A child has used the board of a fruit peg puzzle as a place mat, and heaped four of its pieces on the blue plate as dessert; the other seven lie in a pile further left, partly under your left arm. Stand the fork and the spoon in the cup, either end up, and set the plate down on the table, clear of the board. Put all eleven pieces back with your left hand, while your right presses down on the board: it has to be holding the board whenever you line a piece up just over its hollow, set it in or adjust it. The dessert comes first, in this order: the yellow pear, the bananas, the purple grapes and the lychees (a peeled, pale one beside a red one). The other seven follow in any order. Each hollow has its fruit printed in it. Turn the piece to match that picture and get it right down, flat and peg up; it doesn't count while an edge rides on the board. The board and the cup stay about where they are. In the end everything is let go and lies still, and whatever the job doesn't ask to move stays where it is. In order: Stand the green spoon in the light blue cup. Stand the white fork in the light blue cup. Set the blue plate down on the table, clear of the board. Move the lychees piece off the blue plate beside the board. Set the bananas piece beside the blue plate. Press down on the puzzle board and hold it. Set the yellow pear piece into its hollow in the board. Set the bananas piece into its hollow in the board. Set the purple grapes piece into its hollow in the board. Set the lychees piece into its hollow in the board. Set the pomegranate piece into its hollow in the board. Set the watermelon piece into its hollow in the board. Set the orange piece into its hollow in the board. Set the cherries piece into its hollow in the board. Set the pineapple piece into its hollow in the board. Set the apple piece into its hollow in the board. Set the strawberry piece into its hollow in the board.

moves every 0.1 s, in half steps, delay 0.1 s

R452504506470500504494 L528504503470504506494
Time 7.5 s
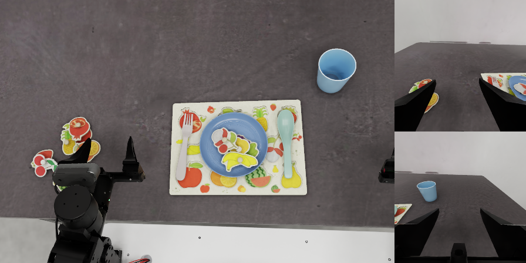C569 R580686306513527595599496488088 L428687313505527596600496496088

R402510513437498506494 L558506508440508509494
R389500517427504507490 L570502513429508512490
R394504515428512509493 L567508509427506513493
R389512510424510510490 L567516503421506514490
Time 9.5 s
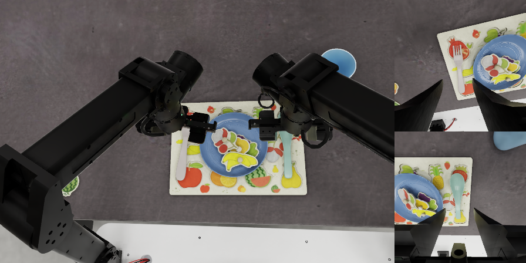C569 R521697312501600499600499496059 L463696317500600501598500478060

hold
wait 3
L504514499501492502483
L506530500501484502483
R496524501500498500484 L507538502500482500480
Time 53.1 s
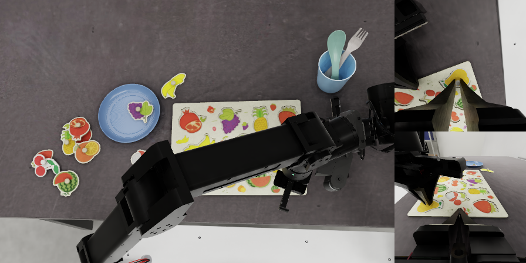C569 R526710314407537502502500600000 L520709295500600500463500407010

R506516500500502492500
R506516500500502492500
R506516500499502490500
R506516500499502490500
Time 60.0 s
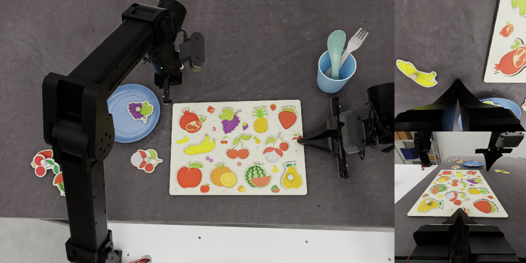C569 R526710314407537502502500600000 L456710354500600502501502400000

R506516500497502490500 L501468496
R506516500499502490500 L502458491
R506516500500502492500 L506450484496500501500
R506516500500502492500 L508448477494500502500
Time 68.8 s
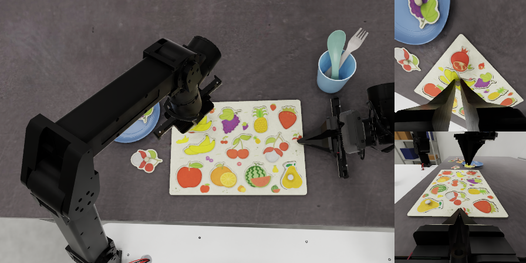C569 R526710314407537502502500600000 L470700322499600496569504572011

R506516500497502490500 L508532450505460503490
R506516500497502490500 L502530477505480503490
R506516500499502490500 L499526496505492503490
R506516500500502492500 L498514507
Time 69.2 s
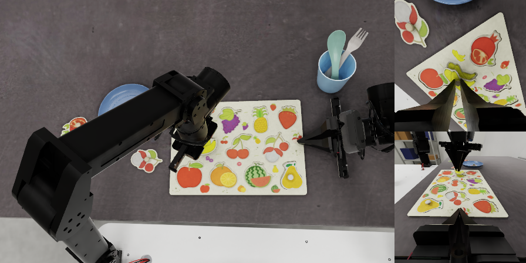C569 R526710314407537502502500600000 L472706312499600496551504586011

R506516500500502492500 L495504505
R506516500500502492500 L495500503
R506516500499502490500 L492500502
R506516500499502490500 L493498504
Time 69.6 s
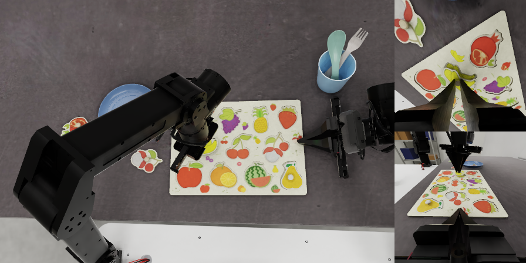C569 R526710314407537502502500600000 L472707313500600497550503587011

R506516500497502490500 L493498504
R506516500497502490500 L495498503
R506516500499502490500 L496498501
R506516498500502492500
R506516500500502492500
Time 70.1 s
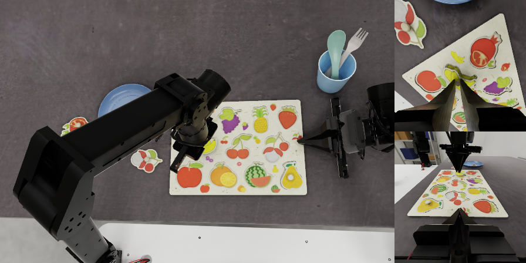C569 R526710314407537502502500600000 L472707313499600498550503586011

R506516500497502490500
R506516500497502490500
R506516500497502490500
R506516500499502490500 L497502505500502500490
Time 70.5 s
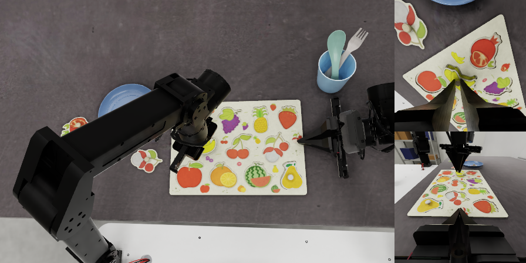C569 R526710314407537502502500600000 L472707313498600498550503586011

R506516500499502490500 L496506509
R506516500498502492500 L498508509
R506516500500502492500 L500508506
R506516500500502492500 L501506504
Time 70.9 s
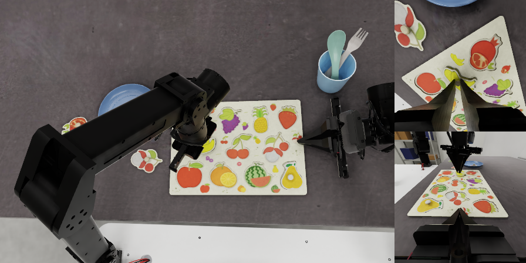C569 R526710314407537502502500600000 L471708314498600498550503586011

R506516500499502490500 L499508504
R506516500497502490500 L499510502
R506516500497502490500 L498512501
R506516500497502490500 L498508501
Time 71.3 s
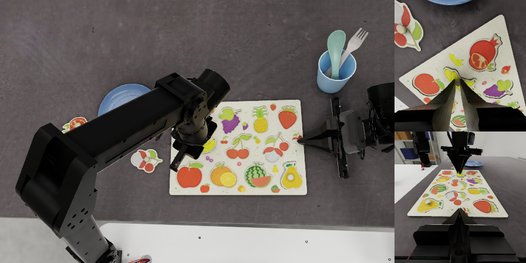C569 R526710314407537502502500600000 L471709314498600498550503586011

R506516498499502490500 L499504502
R506516500499502490500 L499504502
R506516500500502492500 L501504502
R506516500498502492500 L501504502
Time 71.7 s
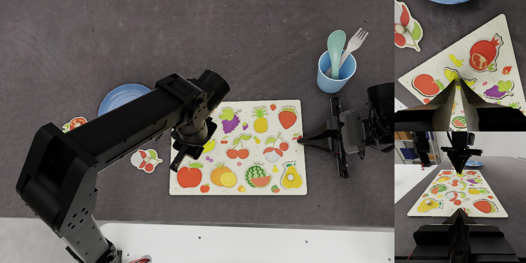C569 R526710314407537502502500600000 L471709314498600498551503586011

R506516500498502492500
R506516500499502490500
R506516500499502490500
R506516500499502490500
R506516500499502490500
R506516500499502490500
R506516500499502490500
R506516500499502490500
R506516500499502490500 L501502502500502500514
R506516500499502490500 L501502502500502500505
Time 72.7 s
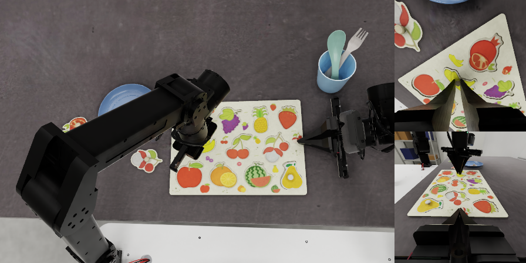C569 R526710314407537502502500600000 L471709314498600498551503586012

R506516500499502490500
R506516500499502490500
R506516500497502490500
R506516500499502490500
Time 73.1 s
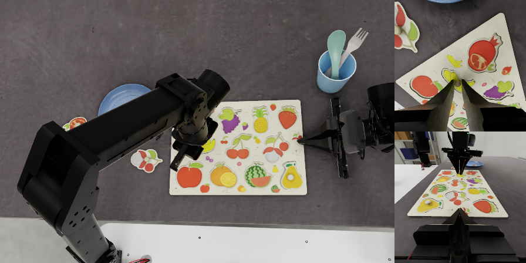C569 R526710314407537502502500600000 L472710315498600498552503586016

R506516500499502490500
R506516500499502490500 L498496499500500500504
R506516500499502490500 L498496499
R506516500499502490500 L499488498500500500506
R506516500499502490500 L499482498
R506516500500502492500 L491458506500504500500
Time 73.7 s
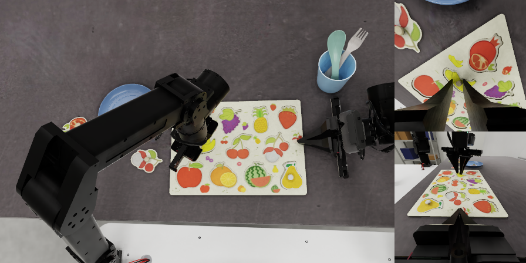C569 R526710314407537502502500600000 L471709314498600498552503586021

R506516500500502492500 L485438512500508500500
R506516500500502492500 L456436530501536498506
R506516500497502490500 L431444543501564496506
R506516500497502490500 L418468550502592493509
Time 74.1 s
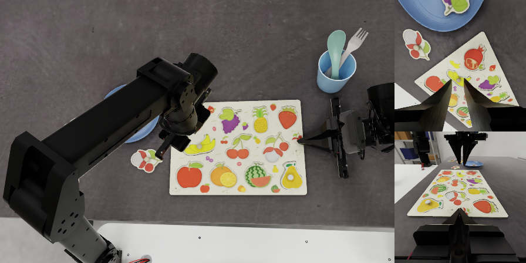C569 R526710314407537502502500600000 L465699319499600499562502578026

R506516500497502490500 L422488551504608493506
R506516500500502492500 L427498552506614492500
R506516500500502492500 L430500556508616490500
R506516500499502490500 L434510556508588490500
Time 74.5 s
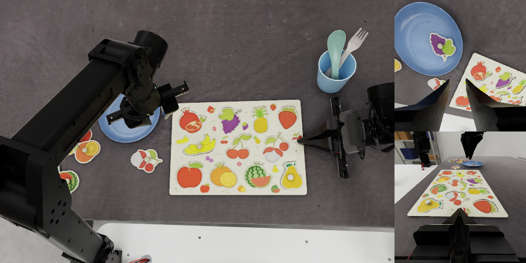C569 R526710314407537502502500600000 L449696328502600500596498527032

R506516500499502490500 L438520554508562492500
R506516500499502490500 L452526546506534492500
R506516500497502490500 L465526540506516492500
R506516500497502490500 L489516528504508493500
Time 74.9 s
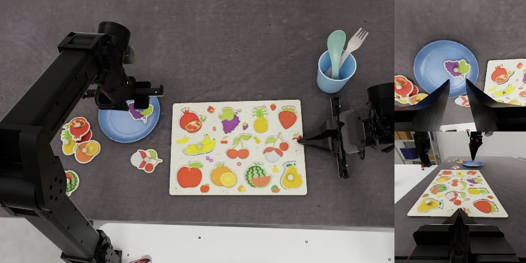C569 R526710314407537502502500600000 L435701336504600501600496494032

R506516500499502490500 L502502516505504495500
R506516500500502492500 L511496510505502495500
R506516500500502492500 L511496510505500495500
R506516500500502492500 L510496508503500495500
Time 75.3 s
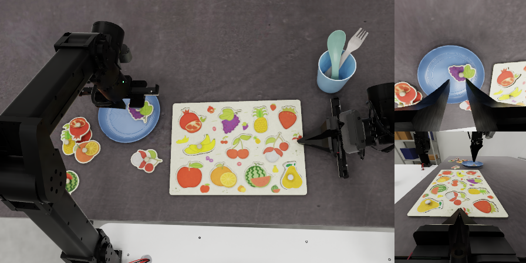C569 R526710314407537502502500600000 L434703338504600501600496492032

R506516500499502490500 L510496508
R506516500497502490500 L508496506
R506516500497502490500 L505498503
R506516500497502490500
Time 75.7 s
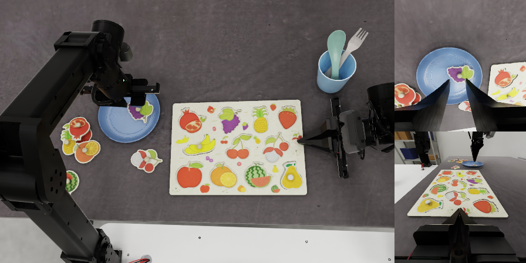C569 R526710314407537502502500600000 L434702338506600502600494492032

R506516500500502492500
R506516500500502492500
R506516500500502492500
R506516500499502490500
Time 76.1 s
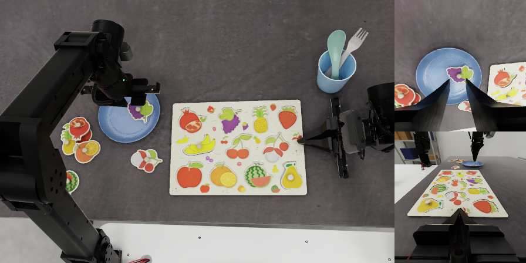C569 R526710314407537502502500600000 L435702339506600503599494492032

R506516500499502490500 L502504501502530499494
R506516500497502490500 L504506501506558500494
R506516500499502490500 L504514501506558500492
R506516498499502490500 L504522499504546501495
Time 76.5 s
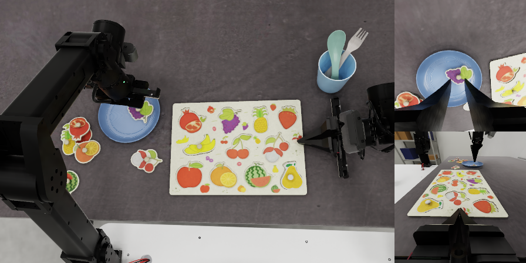C569 R526710314407537502502500600000 L435703339507600503596494473026

R506516500499502490500 L502524499502524499500
R506516500498502492500 L502526499500512500500
R506516500498502492500 L502520499
R506516500498502492500 L501516498
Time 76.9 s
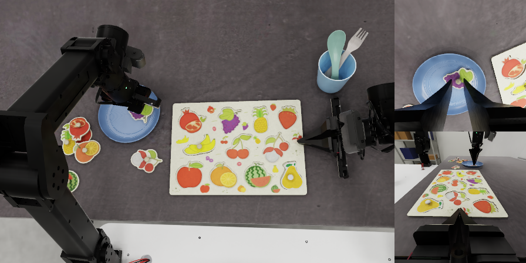C569 R526710314407537502502500600000 L436707339507600504591495459023

R506516500499502490500 L499508498500502500495
R506516500499502490500 L499506498498500501495
R506516500497502490500 L499504498
R506516500497502490500
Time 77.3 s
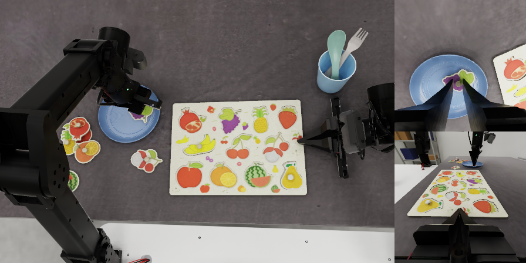C569 R526710314407537502502500600000 L436709339507600504591495458019

R506516500499502490500
R506516500499502490500
R506516500499502490500 L499500496500500500481
R506516500499502490500 L499500498500500500481
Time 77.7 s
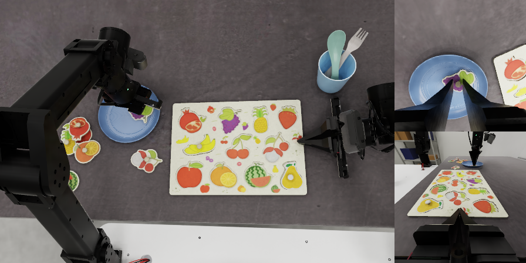C569 R526710314407537502502500600000 L436709339507600503591495458019

R506516500499502490500 L499500498500500500490
R506516500499502490500 L499500498500500500490
R506516500499502490500 L499500498500500500490
R506516500499502490500 L499492498
R506516500499502490500 L498484501
R506516500500502492500 L502470499
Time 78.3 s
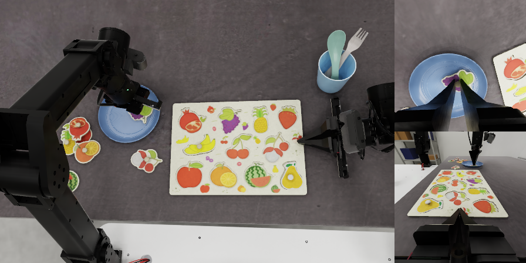C569 R526710314407537502502500600000 L436708339507600503591495458011

R506516500500502492500 L504460499499500502490
R506516500499502490500 L515454496496500509490
R506516500499502490500 L523454494494500516490
R506516500497502490500 L515472494495500514490
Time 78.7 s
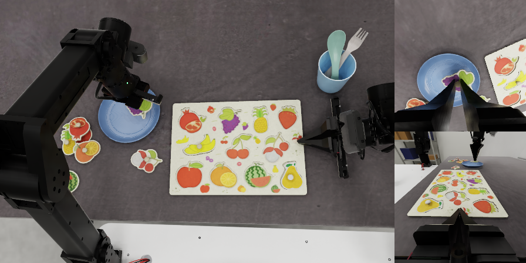C569 R526710314407537502502500600000 L438700339504600503591497458011

R506516500497502490500 L501492496496498507490
R506516500499502490500 L493502498
R506516500500502492500 L496500501
R506516500500502492500
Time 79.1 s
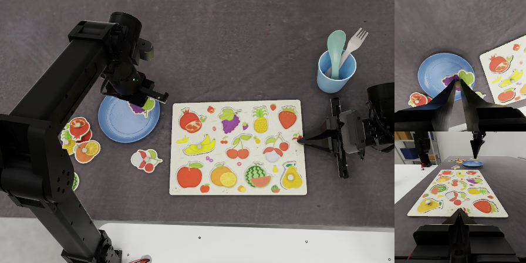C569 R526710314407537502502500600000 L440698338500600500590500457011

R506516500500502492500
R506516500499502490500
R506516500497502490500
R506516500497502490500
R506516500497502490500
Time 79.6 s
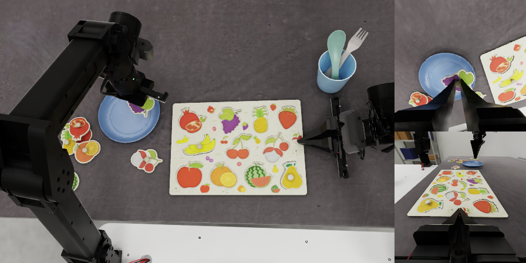C569 R526710314407537502502500600000 L439698338500600500591501458011

R506516500499502490500
R506516500500502492500
R506516500500502492500
R506516500500502492500 L543500491500460500490
R506516500499502490500 L585500484500418500490
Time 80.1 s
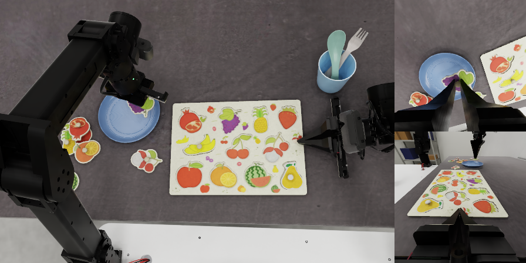C569 R526710314407537502502500600000 L440698338499600500592501461011

R506516500499502490500 L603502481501390498490
R506516500497502490500 L591502483501378498490
R506516500497502490500 L581502487501372498490
R506516500499502490500 L583502486501372498490
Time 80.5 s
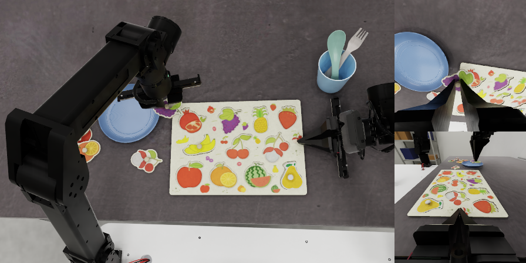C569 R526710314407537502502500600000 L457698335500600500597500524011

R506516500500502492500 L581502485499372498490
R506516500500502492500 L581502485499372498490
R506516500500502492500 L585510484500388500490
R506516500499502490500 L590520481498404501490
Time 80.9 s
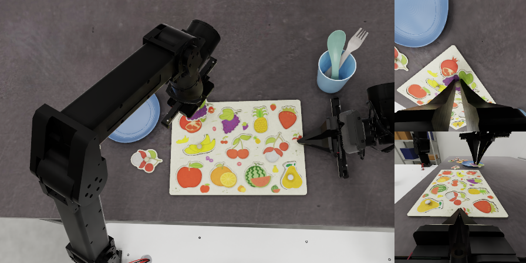C569 R526710314407537502502500600000 L471699333501600501559499580011

R506516500499502490500 L577530480498438501490
R506516500497502490500 L560536484501464502490
R506516500497502490500 L531534494501484502490
R506516500499502490500 L512530499501492502490
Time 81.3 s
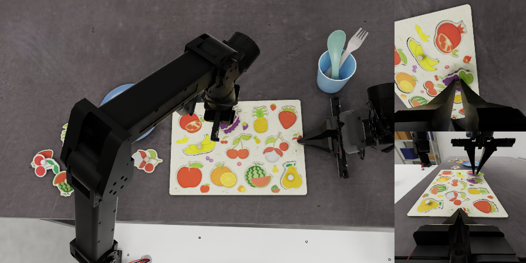C569 R526710314407537502502500600000 L487704330501600500520500598011

R506516500500502492500 L498516501
R506516500500502492500 L496508499
R506516500499502490500 L495504497
R506516500499502490500 L495504497
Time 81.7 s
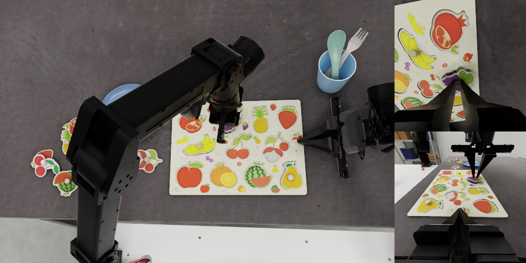C569 R526710314407537502502500600000 L489707330501600501517499599011

R506516500497502490500 L495504497
R506516500497502490500 L495504497
R506516500499502490500 L496504499
R506516500500502492500 L498502499
R506516500500502492500
R506516500500502492500
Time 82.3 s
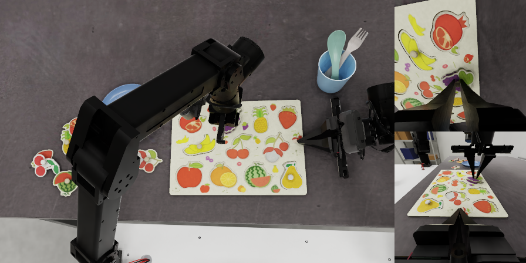C569 R526710314407537502502500600000 L488707330500600501517499599011

R506516500499502490500
R506516500499502490500
R506516500497502490500
R506516500497502490500
R506516500497502490500
R506516500500502492500 L499502498500502500490
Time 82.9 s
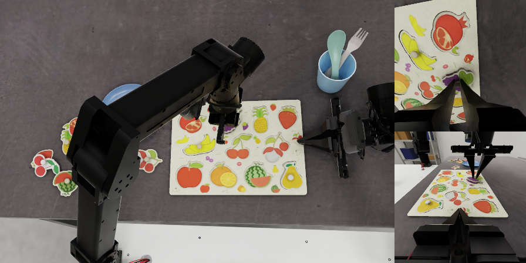C569 R526710314407537502502500600000 L488707330500600500517500599011

R506516500500502492500 L501504496500506500490
R506516500500502492500 L503506497
R506516500499502490500 L504504501
R506516500499502490500 L503506503
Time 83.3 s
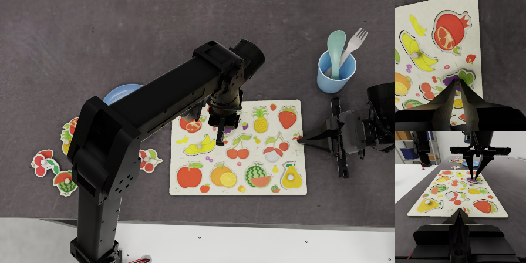C569 R526710314407537502502500600000 L488708329500600500518500598011

R506516500497502490500 L501508504
R506516500497502490500 L501508502
R506516500499502490500 L501506502
R506516500500502492500 L501506502
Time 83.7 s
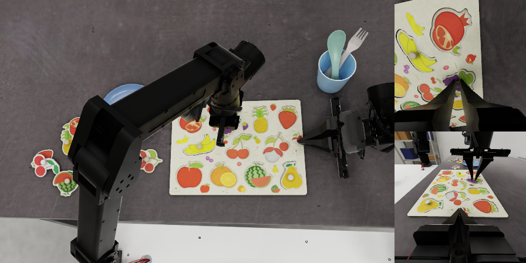C569 R526710314407537502502500600000 L488709329500600500519500598011

R506516500500502492500
R506516500500502492500
R506516500500502492500
R506516500497502490500
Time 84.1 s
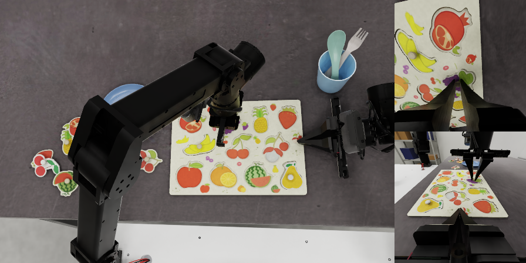C569 R526710314407537502502500600000 L488709329500600500519500598011

R506516500497502490500
R506516500497502490500
R506516500500502492500
R506516500500502492500
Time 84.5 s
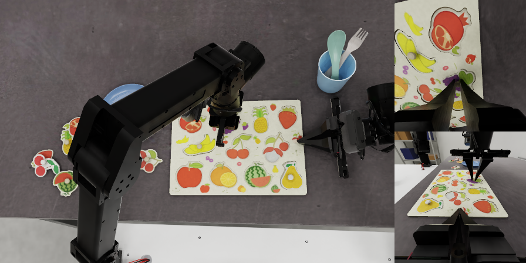C569 R526710314407537502502500600000 L488709329500600500519500598011

R506516500499502490500
R506516500499502490500
R506516500497502490500
R506516500497502490500
R506516500499502490500 L501500502500498500514
R506516500500502492500 L501500502500498500505
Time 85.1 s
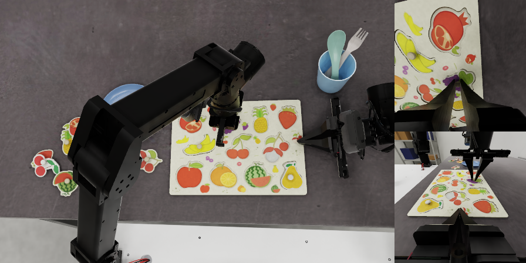C569 R526710314407537502502500600000 L488709329500600501520499598012

R506516500500502492500
R506516500500502492500 L499498496
R506516500499502490500
R506516500499502490500
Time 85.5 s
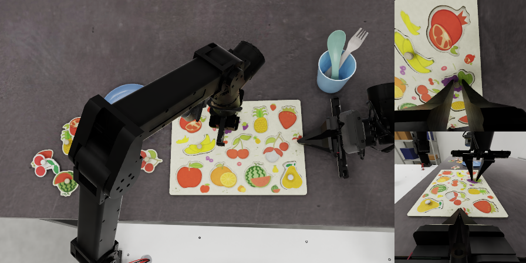C569 R526710314407537502502500600000 L488710329500600501519499598016

R506516500497502490500
R506516500497502490500 L499496498500500500504
R506516500499502490500 L499496498
R506516500500502492500 L499488498500500500506
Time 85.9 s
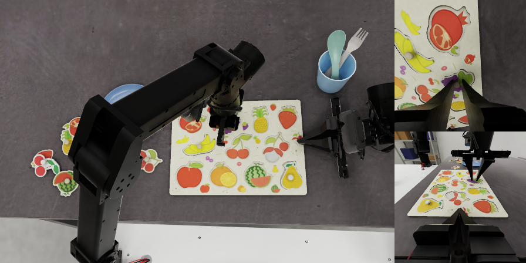C569 R526710314407537502502500600000 L488710329500600501519499598018

R506516500500502492500 L499480498
R506516500500502492500 L491454496500506500500
R506516500499502490500 L481430492502512499500
R506516500497502490500 L444430477502544499506
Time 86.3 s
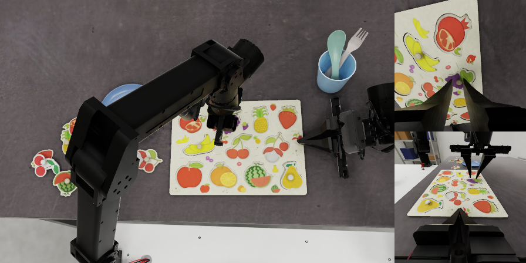C569 R526710314407537502502500600000 L487707328499600500519501598022

R506516500497502490500 L412444465500572500506
R506516500497502490500 L392470458500598500509
R506516500500502492500 L391488456500614500507
R506516500500502492500 L394498457501616498500
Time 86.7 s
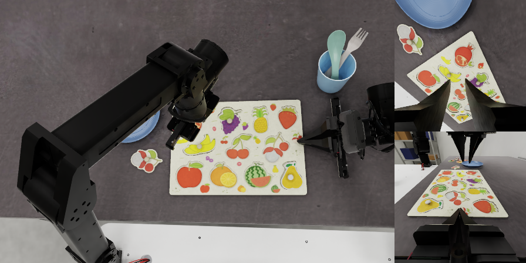C569 R526710314407537502502500600000 L470696320499600499561502580031

R506516500500502492500 L399500460503612497500
R506516500499502490500 L410510466503582497500
R506516500499502490500 L421522473503556497500
R506516500497502490500 L438530483503530497500
